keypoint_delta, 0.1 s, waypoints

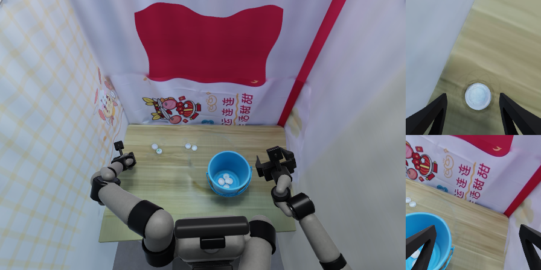R 249 750 399, -11 35 93, 93 -29 22, 89. L -437 1131 571, -23 82 53, 92 2 39, 56. Camera 1179, 0 84 54, 100 1 0

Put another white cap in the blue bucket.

L500502499501500498508502504
